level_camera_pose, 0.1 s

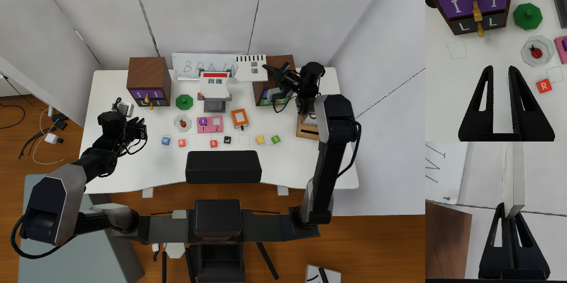R 199 752 546, -77 13 62, -9 -99 9, 5. L -264 760 333, 15 64 76, 98 0 -19, 20. Camera 983, 0 95 32, 100 0 0
R550688387423513562491401509005 L434690333515564576598500481020

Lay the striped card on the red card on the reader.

R540685384423509563493400506000
